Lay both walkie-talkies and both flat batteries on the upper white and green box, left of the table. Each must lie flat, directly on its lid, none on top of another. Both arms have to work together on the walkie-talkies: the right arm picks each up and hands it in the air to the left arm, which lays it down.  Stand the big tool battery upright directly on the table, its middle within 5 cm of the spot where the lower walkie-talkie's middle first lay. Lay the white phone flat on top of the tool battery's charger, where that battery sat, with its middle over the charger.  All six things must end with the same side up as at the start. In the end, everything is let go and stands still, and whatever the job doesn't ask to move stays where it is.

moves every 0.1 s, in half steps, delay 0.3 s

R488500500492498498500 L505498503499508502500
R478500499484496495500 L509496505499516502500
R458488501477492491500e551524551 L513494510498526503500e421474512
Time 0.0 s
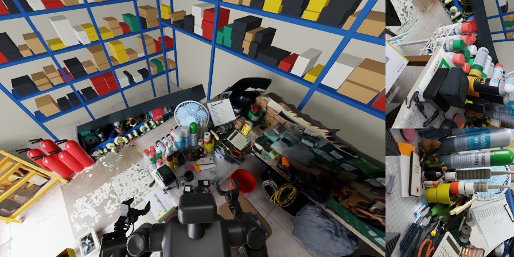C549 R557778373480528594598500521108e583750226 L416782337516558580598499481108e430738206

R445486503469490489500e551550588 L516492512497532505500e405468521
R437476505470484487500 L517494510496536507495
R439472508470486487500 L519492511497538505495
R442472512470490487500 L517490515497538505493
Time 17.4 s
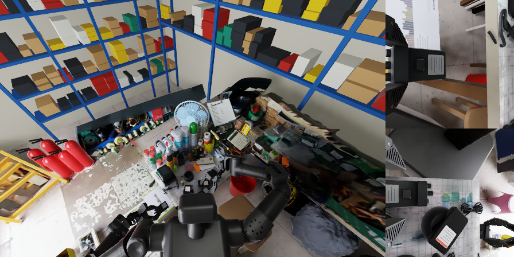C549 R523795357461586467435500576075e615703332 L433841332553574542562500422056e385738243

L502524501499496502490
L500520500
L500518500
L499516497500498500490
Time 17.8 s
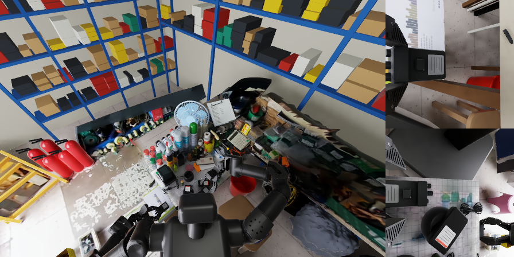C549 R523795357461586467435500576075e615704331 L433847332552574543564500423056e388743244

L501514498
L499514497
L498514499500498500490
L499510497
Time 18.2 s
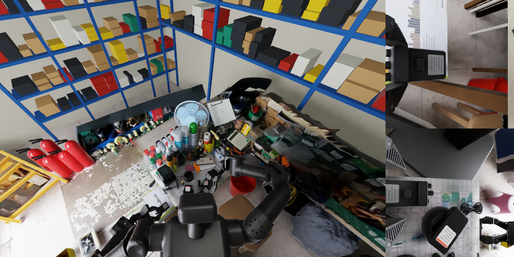C549 R523795357460586467435500576075e615704331 L434850333551574544565500424056e390745244

L499506497
hold
hold
hold
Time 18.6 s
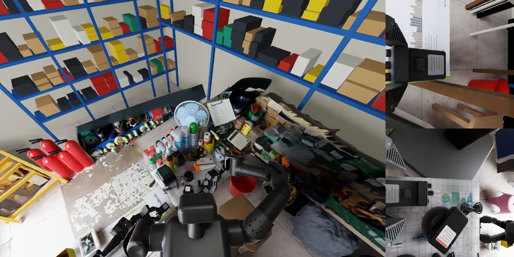C549 R523795357460586467435500576075e615704331 L434852333550574544566500425056e391747244

hold
R496522495
R489544491
R485562482 L503514499
R483568481 L503524499
R488562481 L503530499
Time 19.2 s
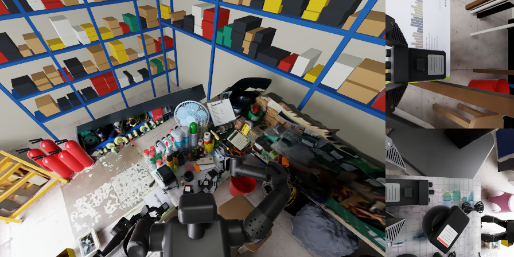C549 R523797357460586468435499576075e615705332 L433852333550574544566500425056e391747244

R489552484 L502530501
R494528490498500499460 L502518501498500499518
R497510494498500499460 L500506500498500499518
R498502499500500500460 L497504498497500501515
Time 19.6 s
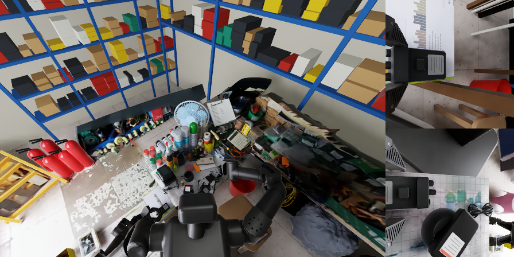C549 R520809355460586467435499576075e611710334 L434857333550574544566501425056e393750245

R498502499500500500460 L499502497498500499507
R498502499500500500460
R498502499500500500460
hold
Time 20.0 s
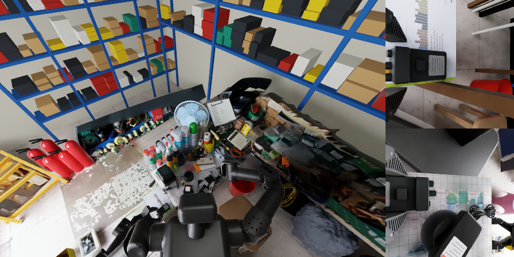C549 R520811354460586467435500576056e610711335 L434858333551574544566500425070e394751246

hold
R498478499 L494480494
R499456497 L486460487
R497428501e524482484 L479428488501508503500
R494414506e525480482 L482404487500516504500
R461420503502514501490 L491394499500528507500
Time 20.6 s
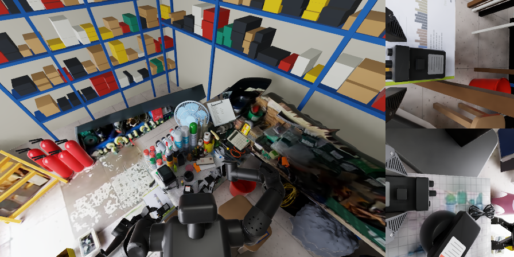C549 R520810353461586466435500576056e611710334 L434856332551574544566499425071e393749245

R434432498502526501490 L501398503500536507505
R423452489501526503490 L504408509500534507506
R425472489502526501490 L502422508499530506505
R437486489502522501490 L503436506500526504500
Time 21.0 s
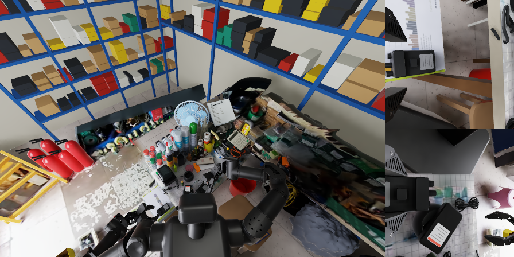C549 R515796354459586469442501581056e613707333 L431837330554576536555500416071e383735245

R436486486502522501490 L502436508500524504500
R432486490500526500490 L502432508500526504500
R434484487499520502490e460528525 L500436512501524505500
R435484488499520502490e457534521 L502436513501524505507
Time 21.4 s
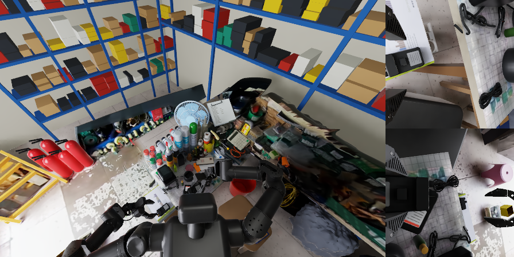C549 R502791353453586479459500591056e609706337 L431822331558578523536501407075e377725250

R434486487499524502490 L506432513500526504507
R431484487501522503490 L508430518501524505505
R433486491501522503490 L509430524501522505500
R435486492499524502490 L513428526501522503500
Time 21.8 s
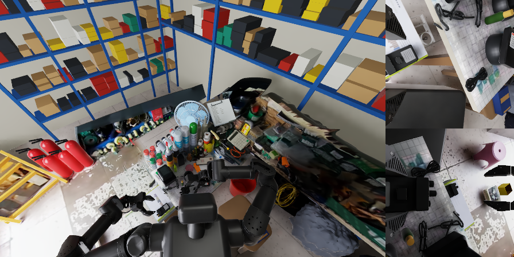C549 R489789351450586488477500597056e600711342 L432809332559580512519501402078e375721253

R434486489499524502490 L513428529502522504500
R456490493499514502490 L508456518502514504500
R457490491499514502490e453532505 L512456523501512503500
R448490497500522500490e440536504 L517446526499514502500
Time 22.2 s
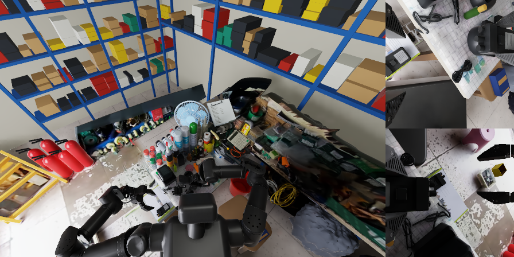C549 R477787350449586498495500600056e589717346 L434795336558581502503500400081e373717259

R434486487499522502490 L517434538502516504500
R458492492499514502490 L507460523502510504500
R472494493499508502490 L509464524502508504500
R477494500500508500490 L514462524499508502500
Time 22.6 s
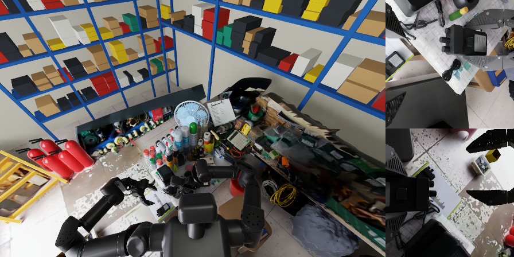C549 R467786349449586505509499600056e578722347 L437785340557582496493500400081e371713267

R474492496499508502490 L515458530501510503500
R480494498499508502490 L509468524501508503500
R486498496 L508474518
R490498497 L507478516502504501500
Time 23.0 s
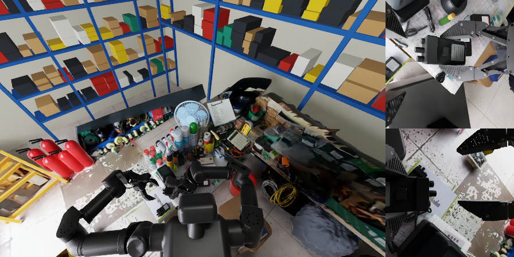C549 R461785348450586509517499599056e571725348 L440777345555583492487500401081e371707275

R496498500 L506482513
L505486512
L504488509499504502500
L502490508
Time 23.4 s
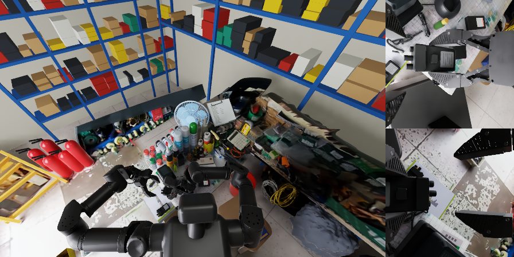C549 R459784348450586510519500598056e569725348 L442772348555583491483500401081e371703280

L502490508
L503490506
L505488507502502501500
L501492505
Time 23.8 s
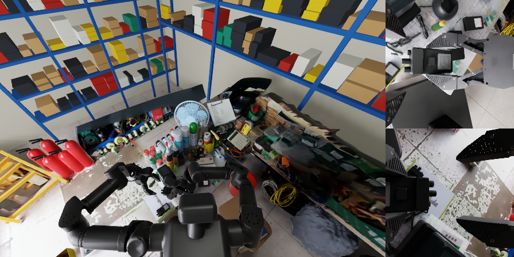C549 R459784348449586510519500598056e569725348 L442770350554584489482499402081e372701283

L501496503
hold
hold
L509520501
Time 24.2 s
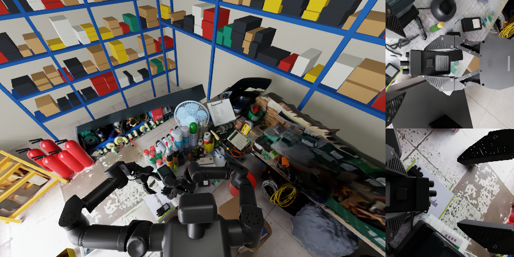C549 R459784348449586510519500598056e569725348 L443768350554584489481500402081e372700284

L518540501
L527560493
L533566491
L522544490
L518532490
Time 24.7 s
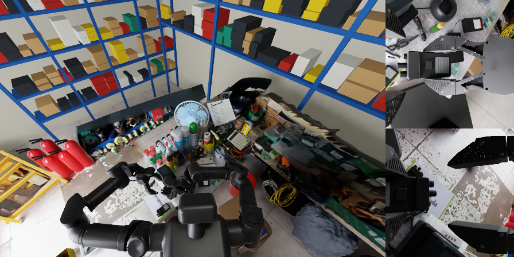C549 R459784348449586510519500598056e569725348 L445773351554584490481501402081e372700286

L522532494
L516524493499502497460
L506508494499502497460
L500502500500500500460
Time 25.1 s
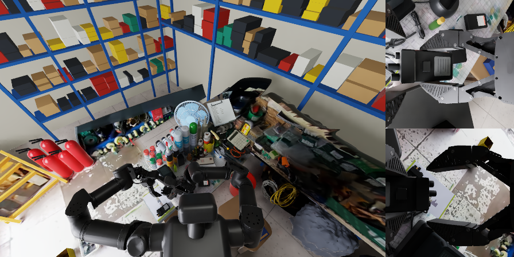C549 R459784348449586510519500598056e569725348 L450782350553584490482500402081e373700290

L500502500500500500460
L500502500500500500460
L500500500500500500460
L500500500500500500460
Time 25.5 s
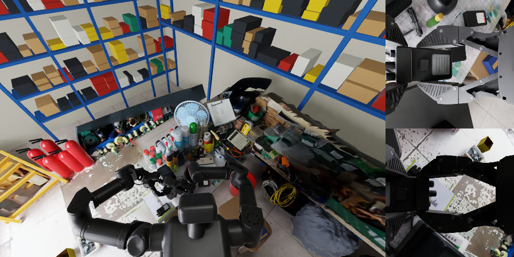C549 R459784348449586510519500598056e569725348 L451784350554583489481500402056e374700292

R500500500500502500525
R500500500500502500525
R500500500500500500522
R501502498501500498510
